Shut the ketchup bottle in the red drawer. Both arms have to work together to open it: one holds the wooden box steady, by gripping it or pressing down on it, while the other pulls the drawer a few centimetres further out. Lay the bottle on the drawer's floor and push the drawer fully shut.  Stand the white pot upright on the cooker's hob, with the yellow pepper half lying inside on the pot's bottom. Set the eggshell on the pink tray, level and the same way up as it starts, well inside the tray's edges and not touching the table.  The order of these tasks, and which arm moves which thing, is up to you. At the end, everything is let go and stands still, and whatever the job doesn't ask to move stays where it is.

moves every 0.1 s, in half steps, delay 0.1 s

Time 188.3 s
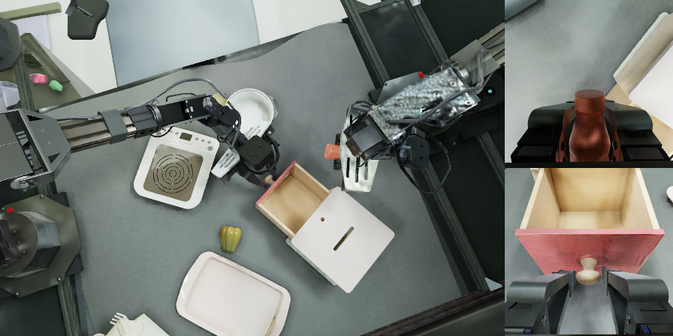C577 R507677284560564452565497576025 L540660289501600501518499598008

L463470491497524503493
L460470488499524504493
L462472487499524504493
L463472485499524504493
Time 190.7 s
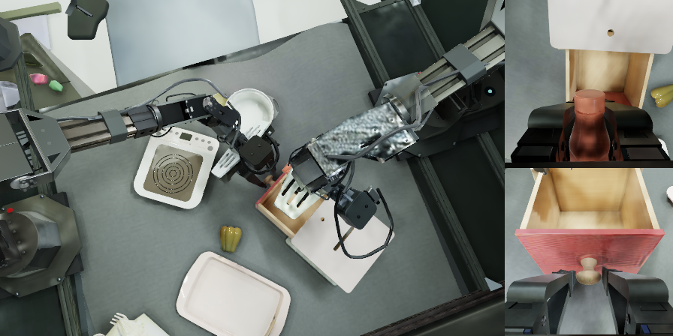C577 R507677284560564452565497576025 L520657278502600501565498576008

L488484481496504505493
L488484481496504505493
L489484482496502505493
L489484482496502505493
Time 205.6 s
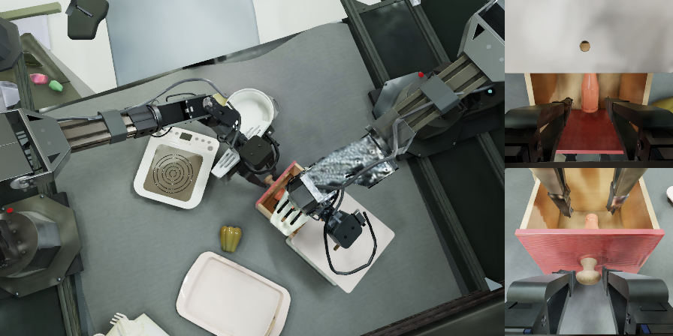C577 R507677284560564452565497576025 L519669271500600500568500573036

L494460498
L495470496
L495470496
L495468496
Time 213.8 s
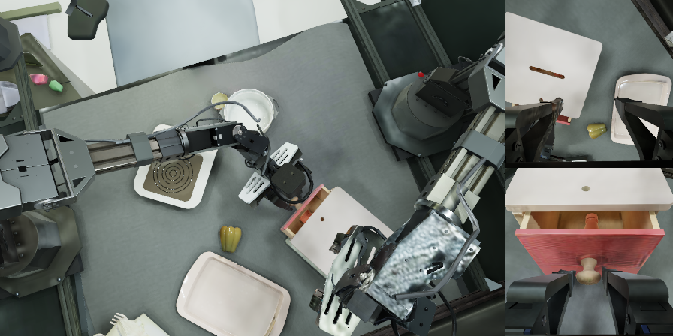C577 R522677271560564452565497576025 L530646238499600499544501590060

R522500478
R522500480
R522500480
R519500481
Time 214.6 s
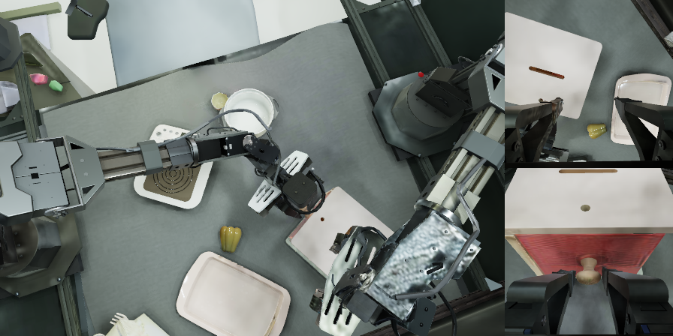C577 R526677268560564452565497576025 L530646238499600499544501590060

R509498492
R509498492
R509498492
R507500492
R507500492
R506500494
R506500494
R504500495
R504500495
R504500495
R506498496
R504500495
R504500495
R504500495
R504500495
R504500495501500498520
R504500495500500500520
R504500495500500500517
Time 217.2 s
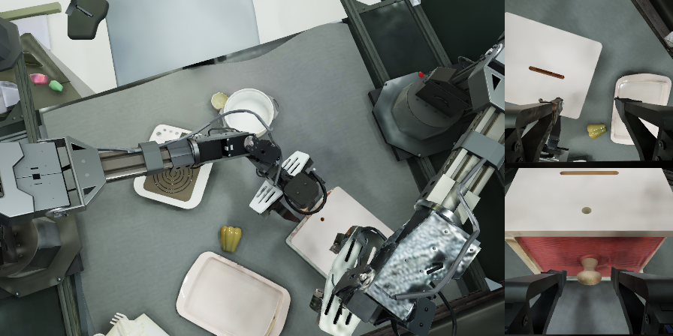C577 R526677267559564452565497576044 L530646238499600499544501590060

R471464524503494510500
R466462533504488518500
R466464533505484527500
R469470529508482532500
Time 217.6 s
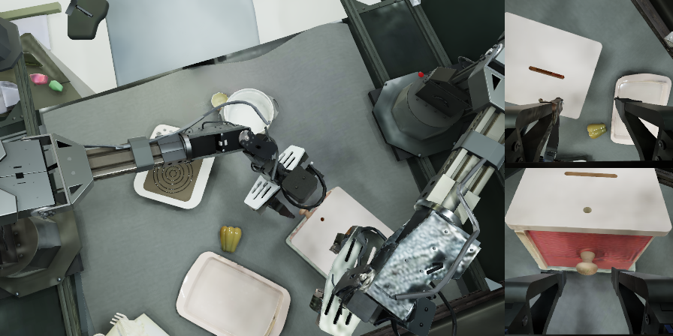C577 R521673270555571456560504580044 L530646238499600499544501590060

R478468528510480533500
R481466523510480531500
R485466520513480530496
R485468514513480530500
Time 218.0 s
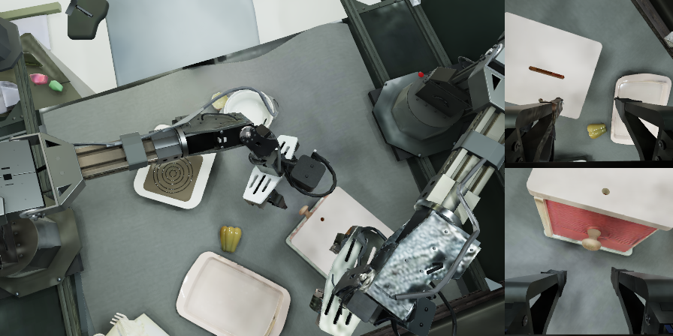C577 R517670275544582464547513587043 L530646238499600499544501590060

R487466513514480528500
R487466513516478529500
R486470516516478527500
R484476516516478529500
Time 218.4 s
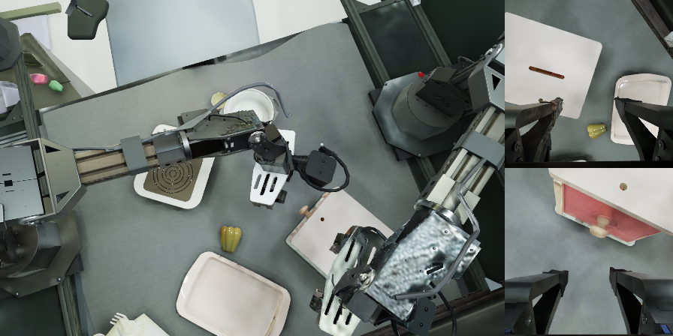C577 R514665278530593477528514595041 L530646238499600499544501590060

R483480518518476527500
R483488518517474529500
R483490518518476527500
R482492517517478525500
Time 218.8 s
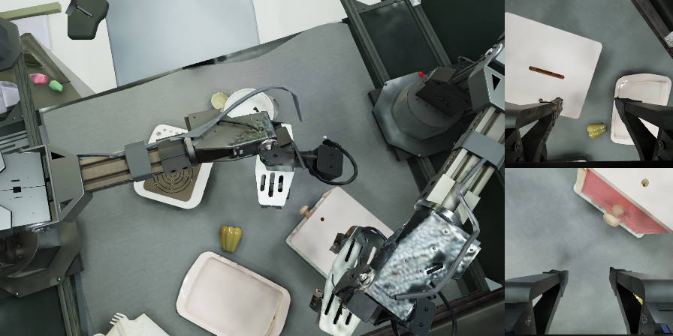C577 R511662280518598488511510599041 L530646238499600499544501590060

R487494514513484517500
R489496513511488512500
R489500513511490512500
R490502511511490512500
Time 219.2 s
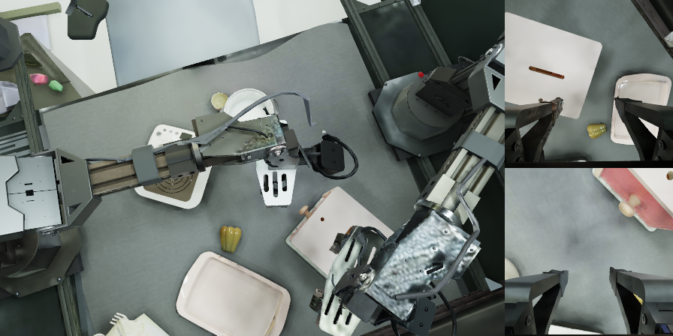C577 R508660282507600497499503600041 L530646238499600499544501590060

R489500513509490510500
R490500511509492510500
R492500510508494507500
R498500506505498504500
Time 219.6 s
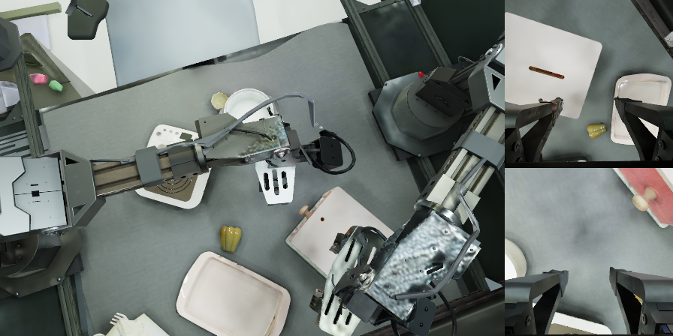C577 R506660284501600501492499600041 L530646238499600499544501590060

hold
hold
hold
hold
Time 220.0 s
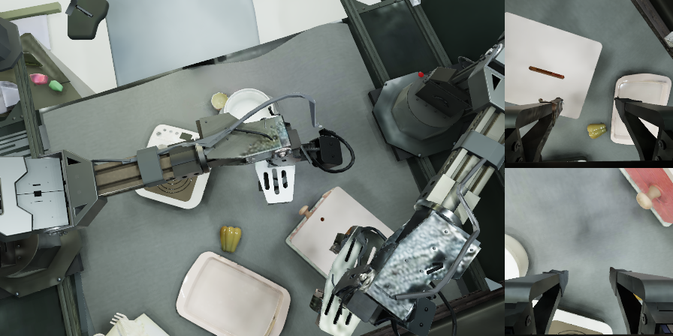C577 R506660284501600502492498600041 L530646238499600499544501590060

hold
hold
hold
hold
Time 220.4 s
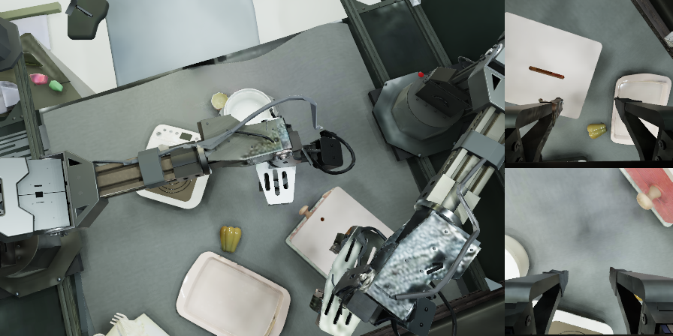C577 R506660284501600502493498600041 L530646238499600499544501590060

hold
R498502506
R495506515
R490508524
R486510535
R477508554
R473504567
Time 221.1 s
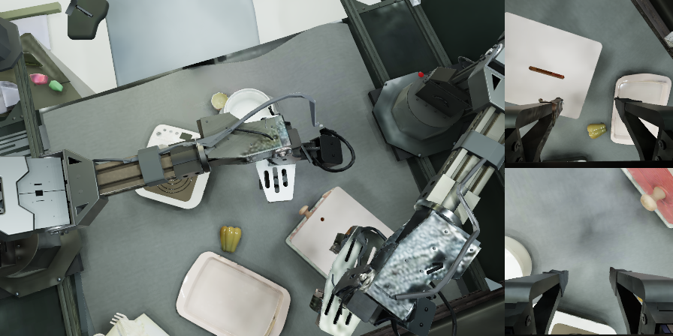C577 R506661287502600503494497600041 L530646238499600499544501590060

R466506579
R462510586
R466510573
R469530566
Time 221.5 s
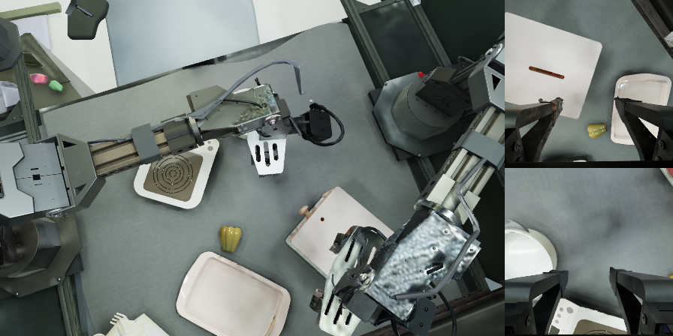C577 R502661299502600503493497600041 L530646238499600499544501590060

R474548559499500502500
R477548547
R480554533
R483556524
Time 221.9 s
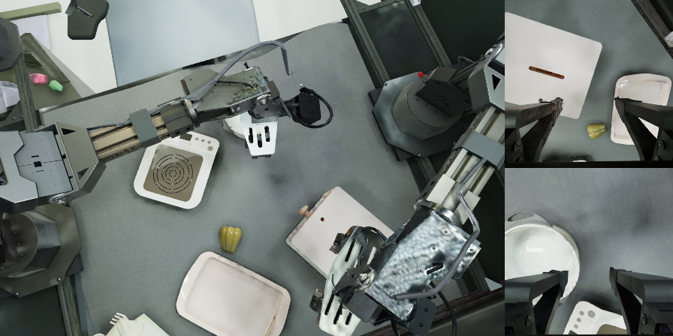C577 R499667308502600504492496600041 L530646238499600499544501590060

R486556516
R487550514
R485532512
R486528510
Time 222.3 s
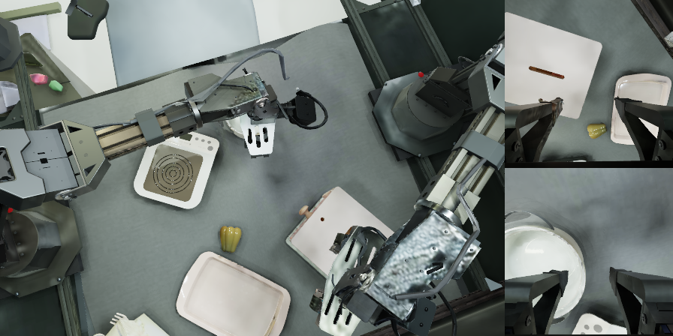C577 R499675309502600504493496600041 L530646238499600499544501590060

R487528508
R489528507
R487528506
R487526506
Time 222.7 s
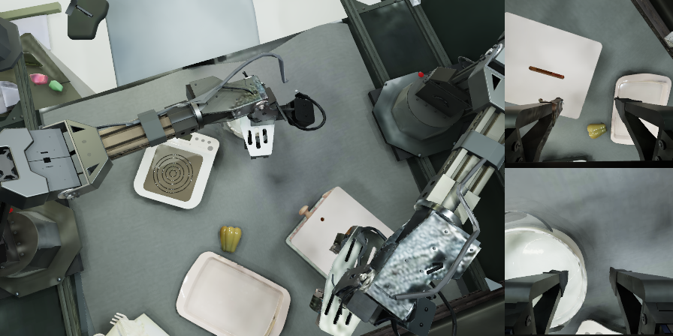C577 R499678309502600504493496600041 L530646238499600499544501590060

R487526506
R487526506
R487520506
R487514506
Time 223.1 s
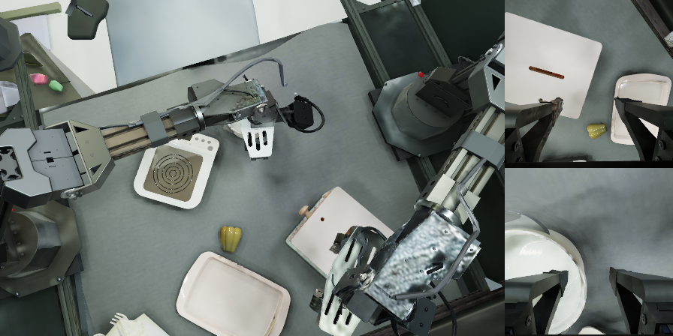C577 R499680309502600504493496600041 L530646238499600499544501590060

R487510506
R487510506
R489506507
R490506505
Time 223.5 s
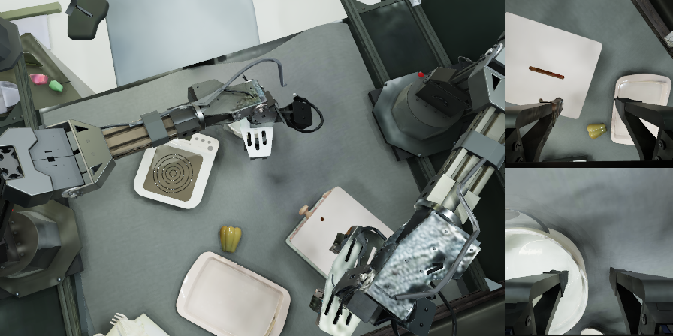C577 R498681310502600504493496600041 L530646238499600499544501590060

R492504504
R492502504
R492502504
R492502504
R492502504
R492502504
R494502504
R497500503
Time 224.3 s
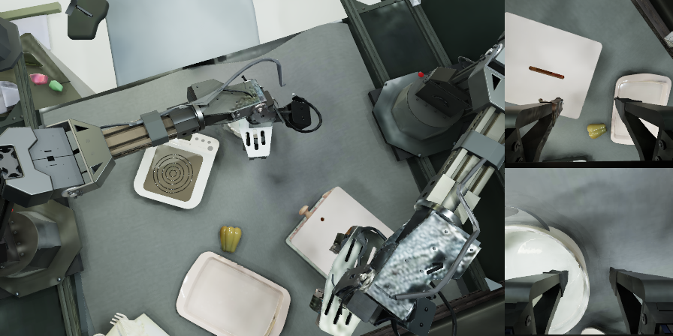C577 R498682310501600503493497600041 L530646238499600499544501590060

hold
hold
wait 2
R500498500500500500460
R500498500500500500460
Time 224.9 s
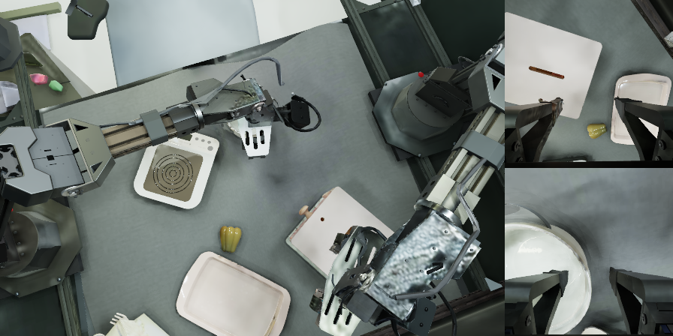C577 R497682310501600503493497600027 L530646238499600499544501590060

R499498502500498500474
R500498500500500500493
hold
hold
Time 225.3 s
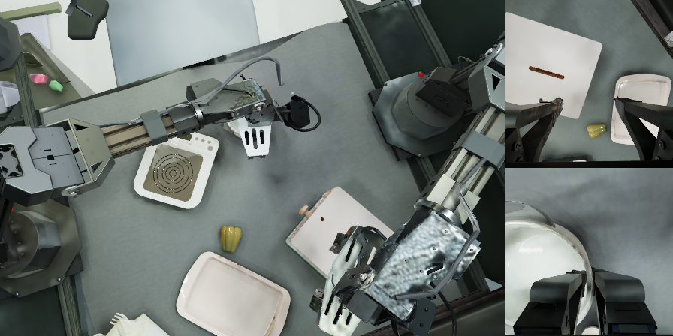C577 R497682310501600503493497600002 L530646238499600499544501590060

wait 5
R502492501
R502486501
R502476501
R504470501
R507456504
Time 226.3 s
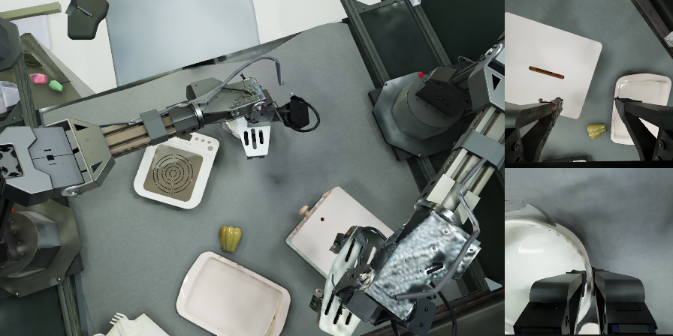C577 R496681310498600502493498600002 L530646238499600499544501590060

R509444505504500495499
R504432501504500493499
R499428496504498493499
R501444496504498495499
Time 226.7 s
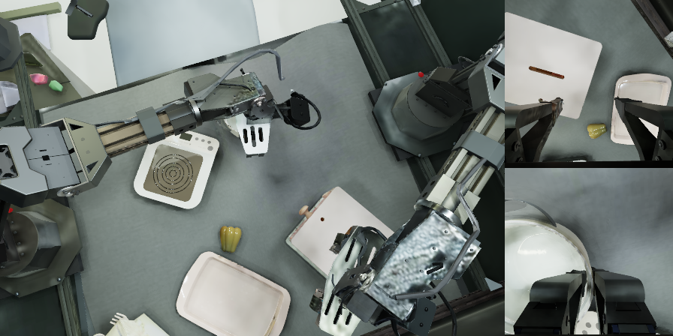C577 R496674309499600502493498600002 L530646238499600499544501590060

R501466498
R503480499
R506482500
R506482500
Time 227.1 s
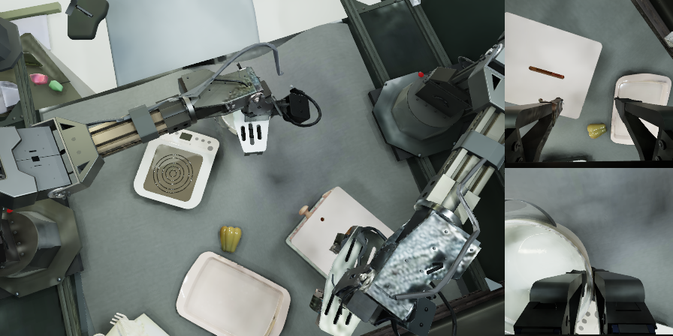C577 R495672309499600502493498600002 L530646238499600499544501590060

R506482500
R506482500
R506482500
R506482500
R506484500
R504488499
R504492499
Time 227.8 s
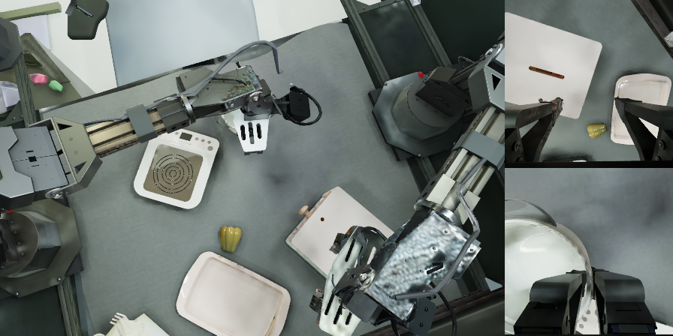C577 R495670309500600503492497600002 L530646238499600499544501590060

R504494499
R505498498
R504498499
R505498498
R505498498
R505496498
R505496498
R505496498
R503498499
R505496498
R498492493
R493488489501496498499
R484486480500492500499
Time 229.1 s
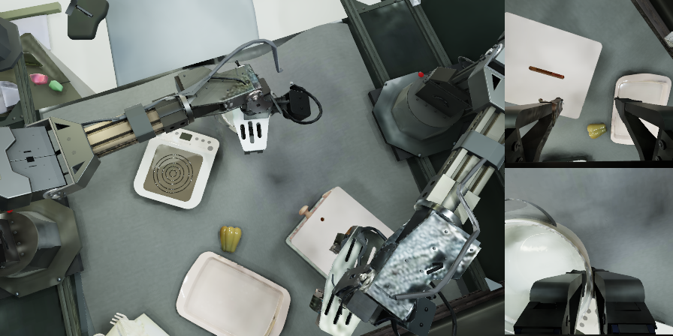C577 R495669309501600503491497600002 L530646238499600499544501590060

R475488474499488502499
R464490462497480501499
R454490455498472499499
R448494448498466499499
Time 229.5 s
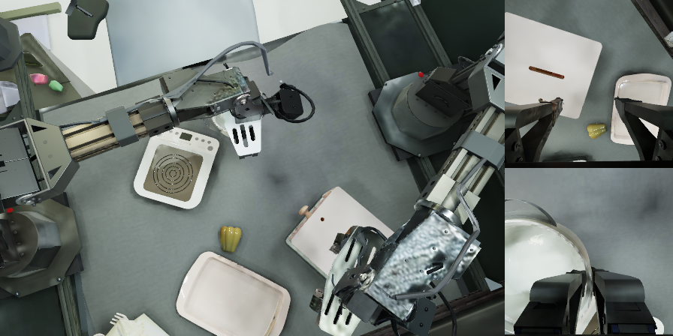C577 R491666306501600504480497598002 L530646238499600499544501590060

R445502445497462501499
R445510443497460503499
R445514445497460503499
R445518445497460503499
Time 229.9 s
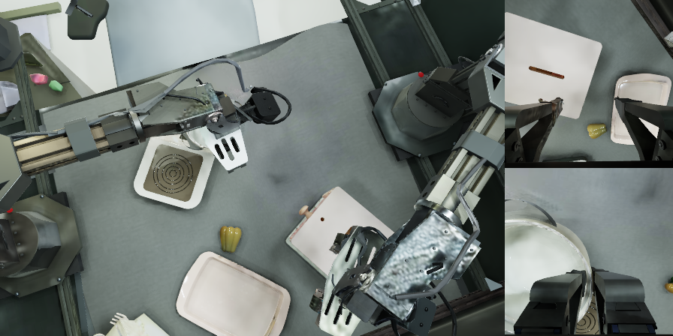C577 R481664296501600503453497588002 L530646238499600499544501590060

R444520447497458501499
R441522444497458503499
R439522443497462503499
R455522459499476504499
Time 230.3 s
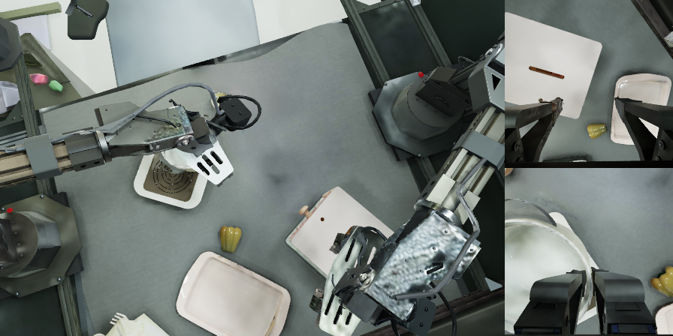C577 R472664287501600503431499572002 L530646238499600499544501590060

R462526464498482506499
R462532468498484506499
R465530471498486506499
R474530478498492506499
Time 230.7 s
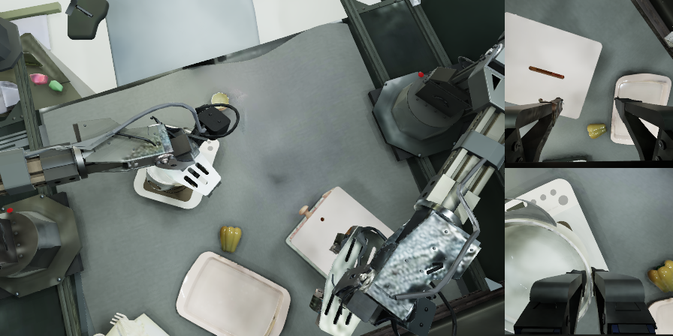C577 R467665282502600503422499563002 L530646238499600499544501590060

R480534485498494506499
R487538489498498506499
R490540492498500506499
R492540493497500508499
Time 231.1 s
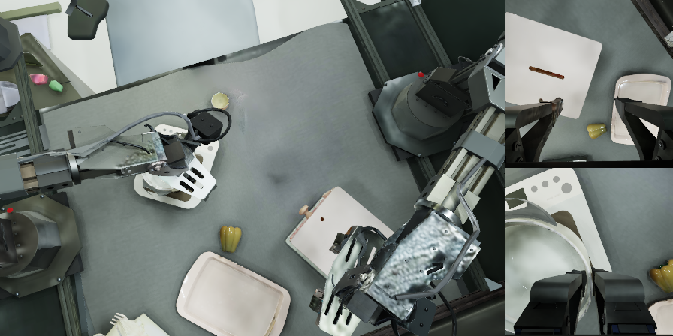C577 R466668281503600503421500561002 L530646238499600499544501590060

R490542492497500508499
R487546494497500509499
R487546494497500509499
R488540492497502509499
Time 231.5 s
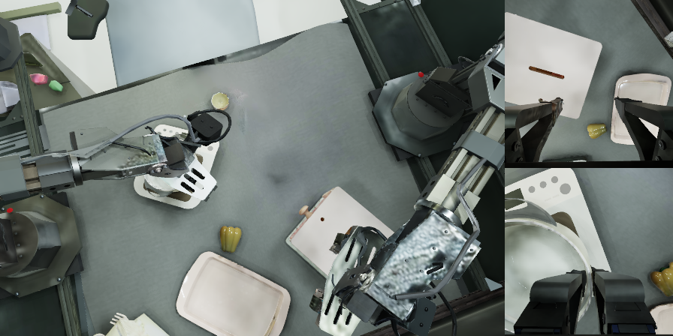C577 R466670281503600504420500561002 L530646238499600499544501590060

R488536492497502509499
R488534492497502509499
R488534492497502509499
R488532492497502509499
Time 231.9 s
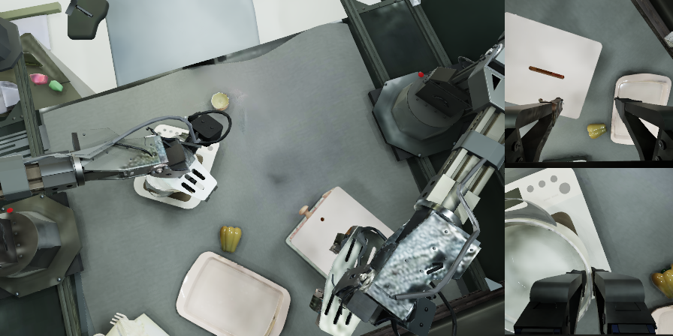C577 R466670281503600504420500561002 L530646238499600499544501590060

R488532492497502509499
R488532492497502509499
R486532493497502509499
R486532493497502509499
R488530492497502509499
R488530492497502509499
R488530492497502509499
R488530492497502509499
R490528492497502509499
R487530494497502509499
R488530492497502509499
R488530492497502509499
R488530492497502509499
R488530492497502509499
R488530492497502509499
R487530494497502509499
R488530492497502509499
R485538488497502509499
R482546483497502509499
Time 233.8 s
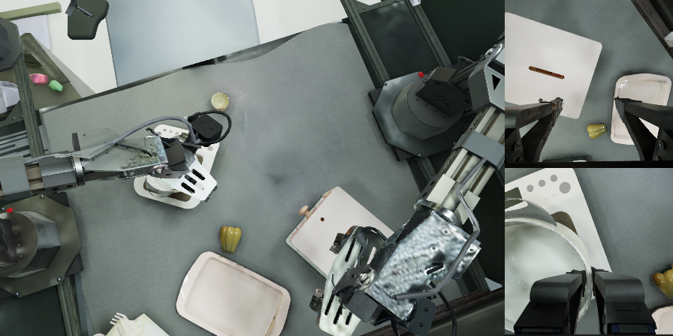C577 R466671281503600504420500561002 L530646238499600499544501590060

R484544486497502509499
R483538488496500511499
R482536490496500511525
R482536490496500511525
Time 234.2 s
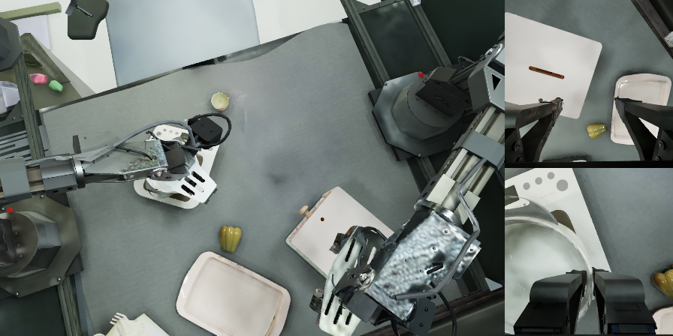C577 R466672281504600504421501561008 L530646238499600499544501590060

R484534490496502511518
R486532491497502509500
R486532491497502509500
R486532491497502509500
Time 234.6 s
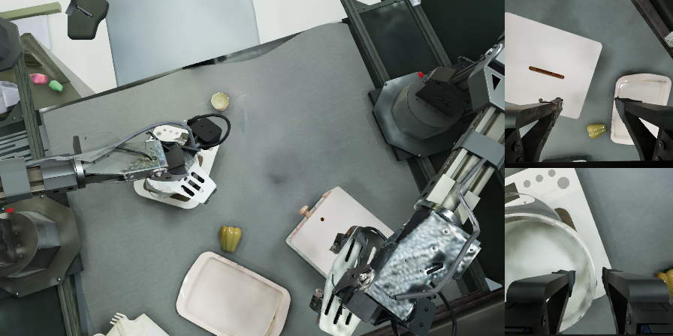C577 R465672280503600504420500561026 L530646238499600499544501590060

R486530491497502509500
R486502491497502509500
R486474491497502509500
R490444492497502508500
R498426495
R499448502
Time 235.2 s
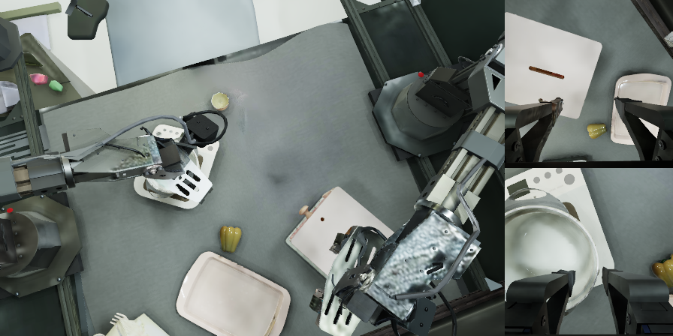C577 R463663280501600503420499561026 L530646238499600499544501590060

R502472507
R509488535
R515492560
R510504556498498506500
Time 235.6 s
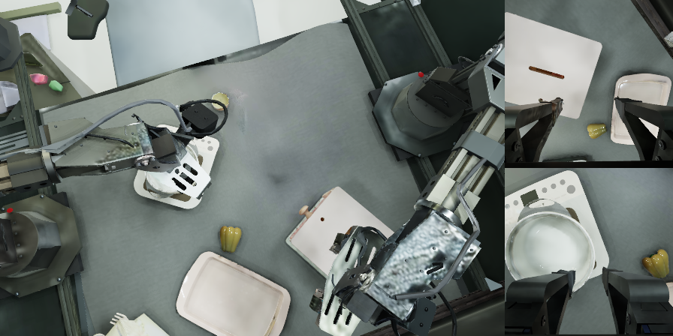C577 R465656282502600503421500562026 L530646238499600499544501590060

R511516561497492508521
R517522567497488508521
R519524580496486507512
R511526561496490507500
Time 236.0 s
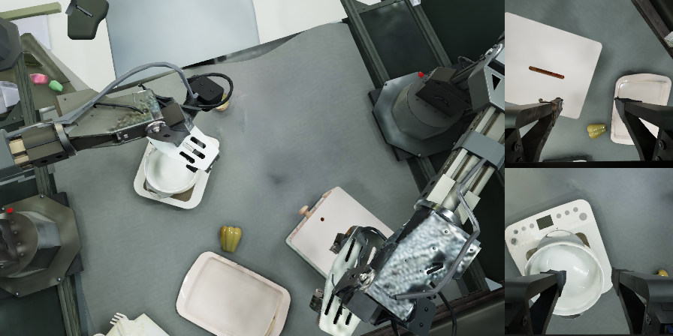C577 R469654295502600504417499556046 L530646238499600499544501590060

R511530561496486505517
R518532565496482505516
R521536579496476505509
R511534561496480507500
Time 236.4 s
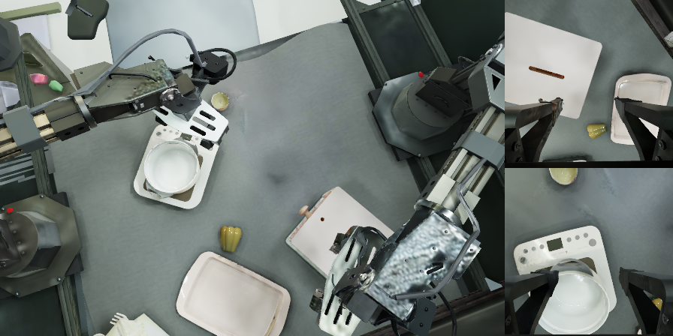C577 R472656306501600503412500548061 L530646238499600499544501590060

R510536558496480505500
R516540565496478505500
R518546578496474505500
R507540560496480505500
